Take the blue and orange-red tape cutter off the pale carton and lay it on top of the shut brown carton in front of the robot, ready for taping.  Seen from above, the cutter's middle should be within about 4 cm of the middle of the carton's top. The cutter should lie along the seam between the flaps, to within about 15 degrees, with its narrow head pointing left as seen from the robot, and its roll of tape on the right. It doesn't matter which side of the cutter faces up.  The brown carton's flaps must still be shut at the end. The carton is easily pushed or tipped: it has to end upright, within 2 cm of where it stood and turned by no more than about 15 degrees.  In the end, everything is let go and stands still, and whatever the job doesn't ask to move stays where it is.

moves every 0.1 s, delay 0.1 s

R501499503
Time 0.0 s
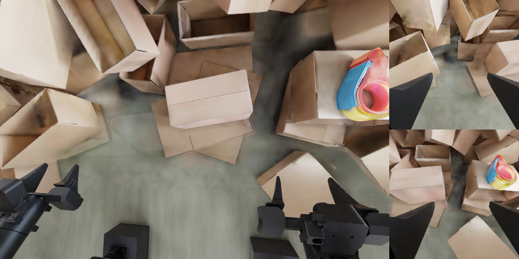C577 R532601235498566575600500503087 L390598241499562579600501500087

R506498509499503501500
R511495519498506501500
R518494529497509502500
R523495537496511503500
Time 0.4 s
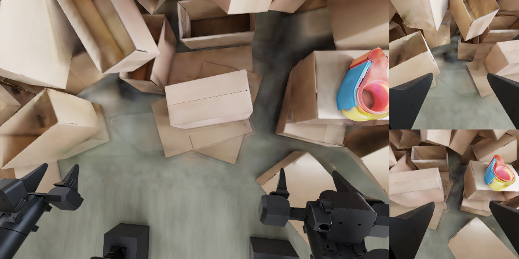C577 R535600240501568573600502498087 L390598241499562578600501500087

R529498542496513503500
R533503545496514503500
R538507546496515503500
R540513546496515504500
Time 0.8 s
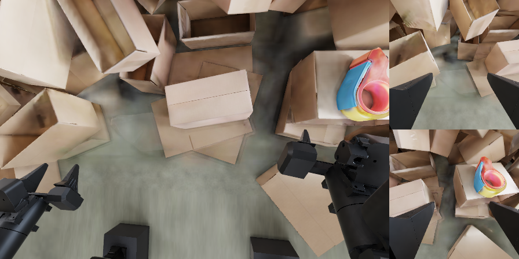C577 R547600257511573568598505479087 L390598241499562578600501500087

R540518542496515504500
R539521537496514503500
R536522531496512502500
R531521524497510502500
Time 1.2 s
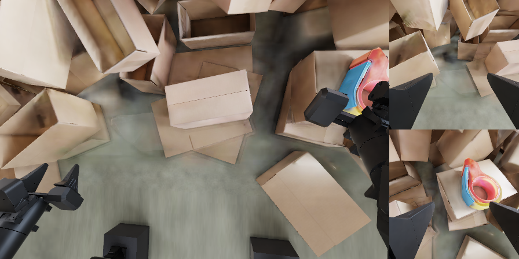C577 R562608274520577560591507460087 L390598241499562578600501500087

R524517517499508502500
R515511510499505501500
R506504504
hold
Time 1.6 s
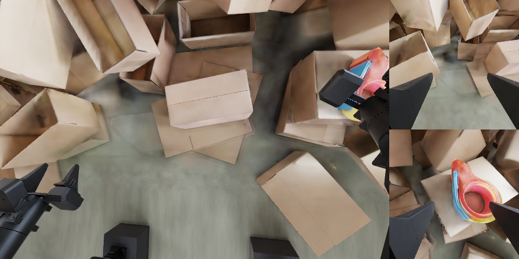C577 R570615280524579556587508451087 L390598241499562578600501500087

hold
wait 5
R501503502500499499471
R501507504499498499471
R502510506498496499485
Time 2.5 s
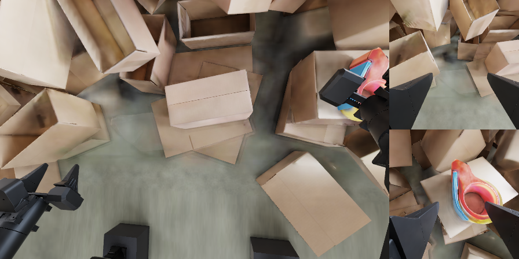C577 R570616280524579556587507452051 L390598241499562578600501500087

R502511507498496499506
R502509506498497500500
R502509507499498500500
R503510508500498500500
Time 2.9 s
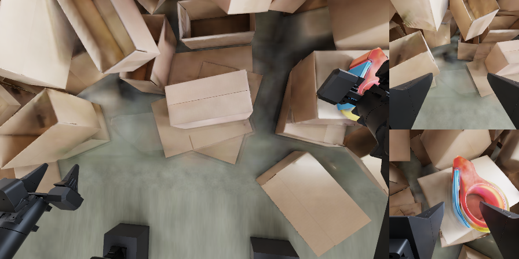C577 R571620282523580555589505455055 L390598241499562578600501500087

R503509505
R503508505
R503509507
R503511509
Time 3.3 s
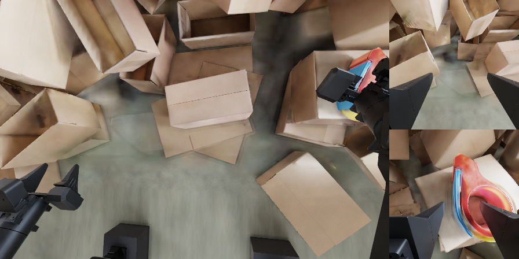C577 R572623285522581555590506456056 L390598241499562578600501500087

R503511509
R503509507
R502507506
R502503503500500499460
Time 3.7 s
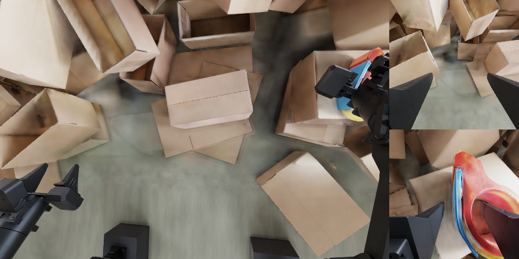C577 R574627288522581555590505456056 L390598241499562578600501500087

R500501501500500500460
R499500500500499500460
R500500500500500500473
R500501500500500500473
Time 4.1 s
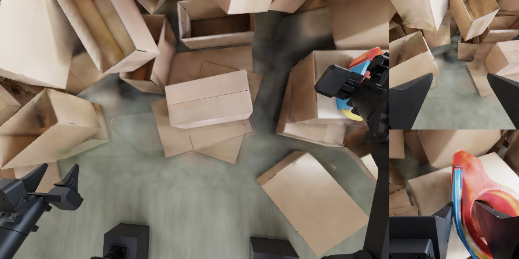C577 R574628288522581555590505457028 L390598241499562578600501500087

R500500500500500500473
R499495497
R498489495
R498491496
R498488496
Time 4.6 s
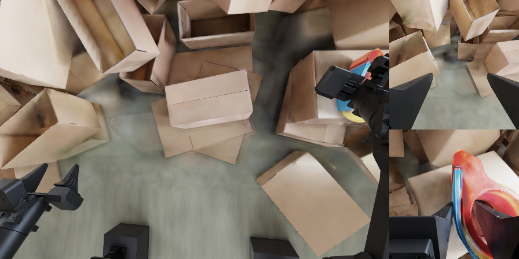C577 R574627287522581554590505456028 L390598241499562578600501500087

R499486494502500499490
R498485493
R498486494
R498487495
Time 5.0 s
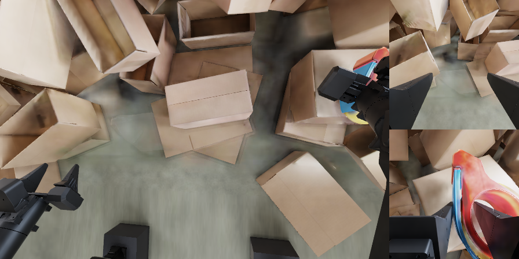C577 R573622285522580555590505457028 L390598241499562578600501500087

R498486494501500500490
R498484493
R497486494502499499490
R498486495
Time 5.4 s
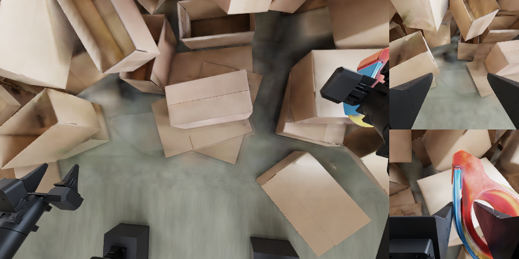C577 R572617282522580556590505457028 L390598241499562578600501500087

R498486494
R499489496
R500494498
R500497500
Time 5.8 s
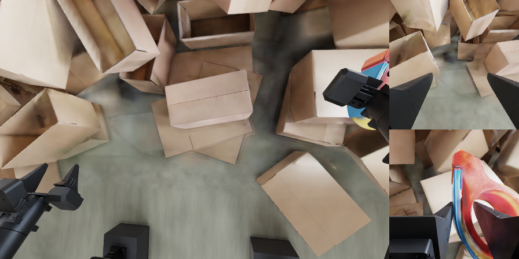C577 R572614281522579557590505457028 L390598241499562578600501500087

R499498500
R499497501
R499497501
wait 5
R495501502500498500490
R483504506499492500490
R463507512498483499490
R444509515497474497490
R430512516497467496490
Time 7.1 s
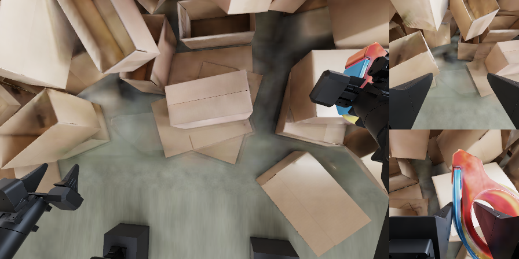C577 R562615284514580559596504472028 L390598241499562578600501500087

R417514514497462496490
R408513510499458496490
R404512503500456495490
R404512496502456496490
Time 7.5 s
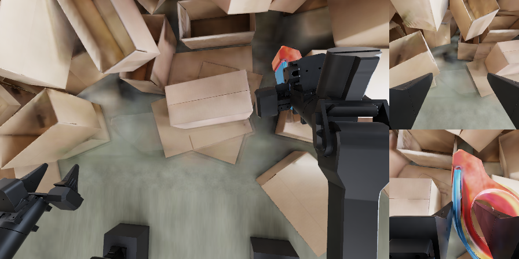C577 R525620289482581556594498533028 L390598241499562578600501500087

R407511490503458496490
R414508485504460497490
R425507482505465498490
R438506481504471500490
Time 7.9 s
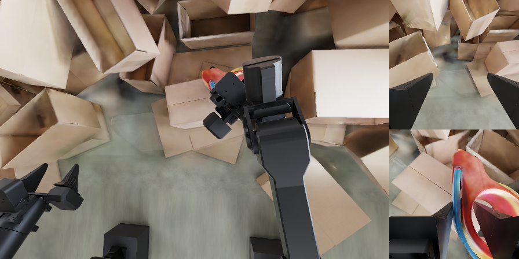C577 R494623284459580544566494574028 L390598241499562578600501500087

R454505484504478500490
R472502490503486500490
R490501496501495500490
hold
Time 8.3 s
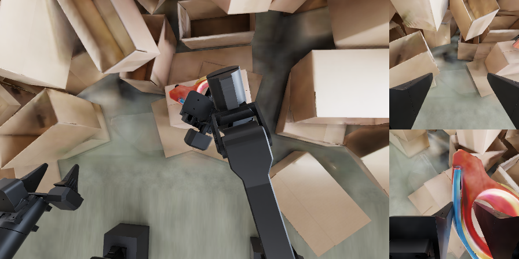C577 R478625279447578535544490589028 L390598241499562578600501500087

hold
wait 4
R499502501
R498505501500499500490
R499503501
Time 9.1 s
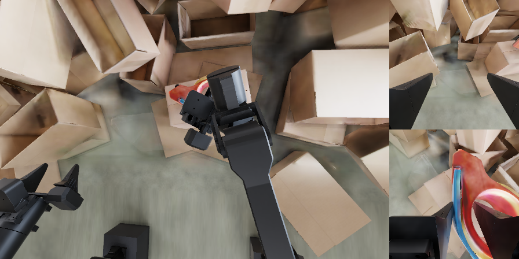C577 R478625279447577535545490589028 L390598241499562578600501500087

R499504501
R499504502500499499490
R498504502
R499504502
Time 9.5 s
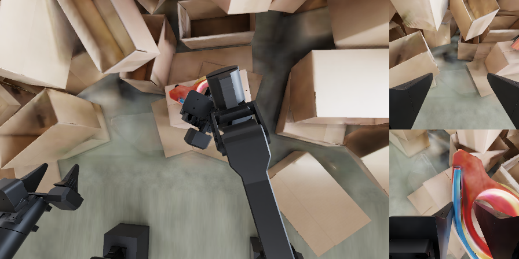C577 R477627280447578534543490590028 L390598241499562578600501500087

R498504501
R499503501
R500504501500499500490
R501505501
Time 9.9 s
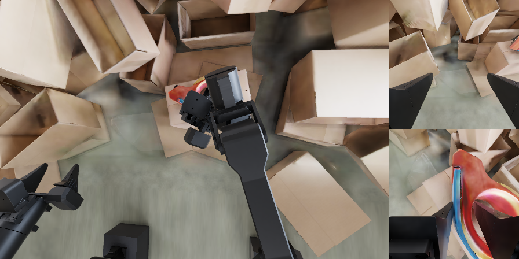C577 R477628280447578534543490590028 L390598241499562578600501500087

R500505500499499499490
R500504500
R500503501
R500503501499499500490
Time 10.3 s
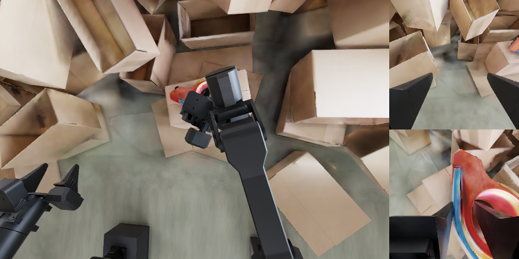C577 R477630280447578533542491590028 L390598241499562578600501500087

R500503500
hold
hold
hold
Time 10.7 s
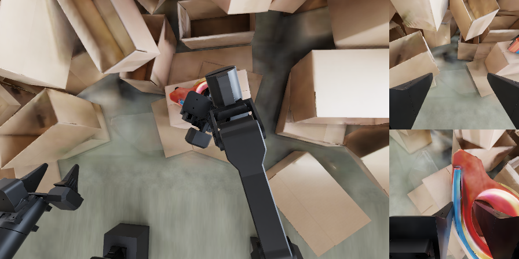C577 R477630280447579531541491591028 L390598241499562578600501500087

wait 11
R501500501500500500530
R500500500500500500530
R500500500500500500529
R500500500500500500508
R501502501
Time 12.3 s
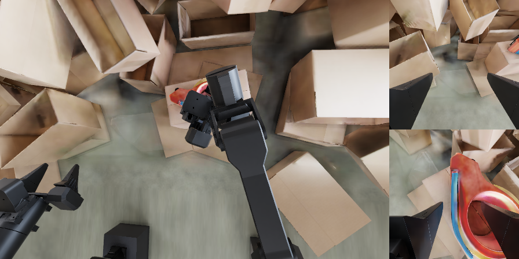C577 R477630280447578532541491591059 L390598241499562578600501500087

hold
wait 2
R503496497
R506492495500501499500
R507491495
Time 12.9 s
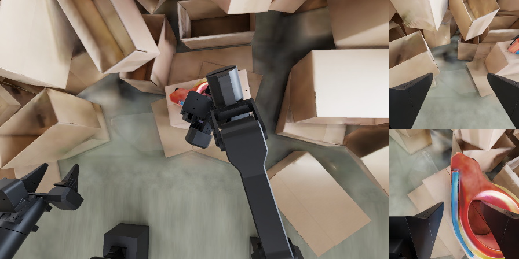C577 R477629280447578532541491591058 L390598241499562578600501500087

R507491495
R509491495
R509489494501501500500
R508488494
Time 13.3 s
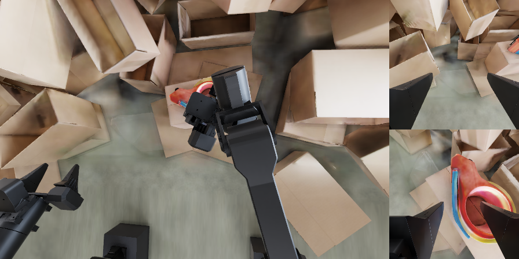C577 R480625278448579533542490590058 L390598241499562578600501500087

R506491495
R507491496500501499500
R508489495
R509487494501501499500
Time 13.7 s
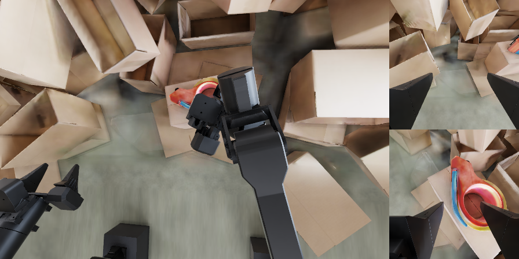C577 R483621276448579534543490590058 L390598241499562578600501500087

R509488494
R507491495
R507491495501501499500
R508490495
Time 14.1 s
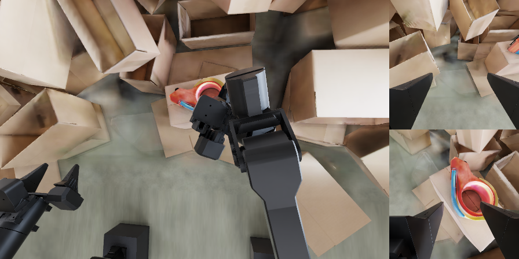C577 R486617274450579535544488589058 L390598241499562578600501500087

R507491495
R504495498
R502498500
hold
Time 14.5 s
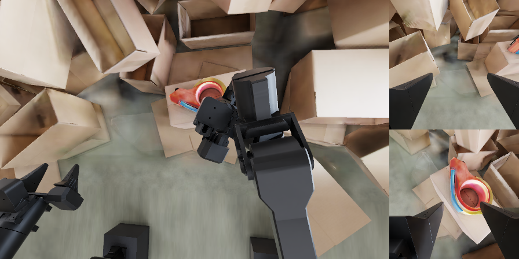C577 R489614273450579536544487589058 L390598241499562578600501500087

hold
hold
hold
hold
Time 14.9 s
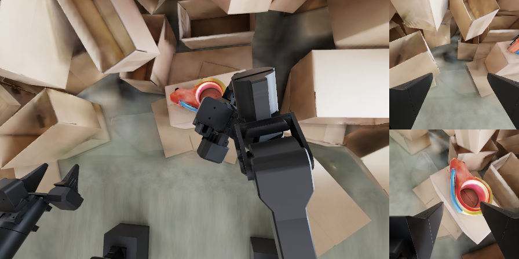C577 R488614273450579536544487589058 L390598241499562578600501500087

hold
hold
hold
hold
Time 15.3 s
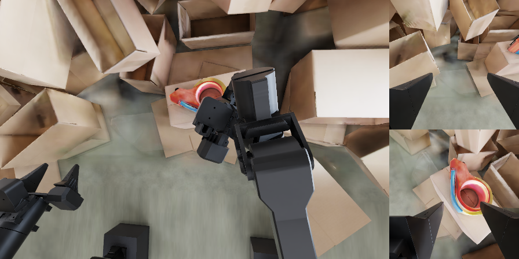C577 R488614273450579536544487589058 L390598241499562578600501500087

hold
hold
hold
hold
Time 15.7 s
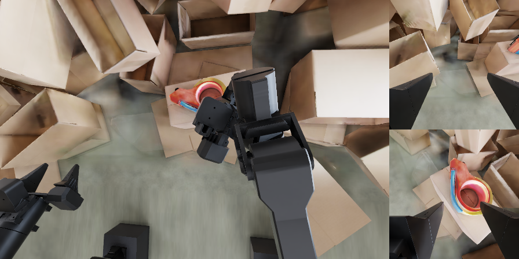C577 R488614273450579536544487589058 L390598241499562578600501500087

done
